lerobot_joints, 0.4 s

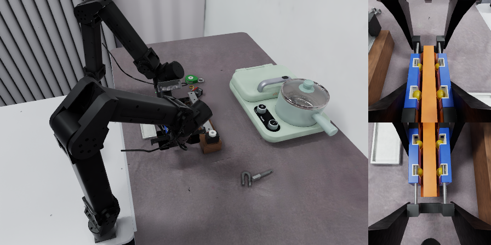R joints 27 94 55 -36 -26 -58, 255 -89 46, 1 50 -87, 100 -2 0, 54. L joints -34 102 47 3 43 42, 256 -4 47, 0 -82 -57, -100 1 0, 52. Camera 136 -619 687, 19 68 -71, 96 -27 -1
{"right_j1.pos": 27.2, "right_j2.pos": 93.6, "right_j3.pos": 55.4, "right_j4.pos": -36.4, "right_j5.pos": -25.6, "right_j6.pos": -58.0, "right_grip.pos": 61, "left_j1.pos": -33.7, "left_j2.pos": 101.9, "left_j3.pos": 46.9, "left_j4.pos": 2.5, "left_j5.pos": 43.5, "left_j6.pos": 42.2, "left_grip.pos": 59}

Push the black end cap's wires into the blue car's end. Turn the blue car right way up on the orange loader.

{"right_j1.pos": 29.3, "right_j2.pos": 94.8, "right_j3.pos": 56.5, "right_j4.pos": -34.8, "right_j5.pos": -25.4, "right_j6.pos": -55.8, "right_grip.pos": 48, "left_j1.pos": -33.6, "left_j2.pos": 101.9, "left_j3.pos": 46.9, "left_j4.pos": 2.5, "left_j5.pos": 43.4, "left_j6.pos": 42.1, "left_grip.pos": 45}
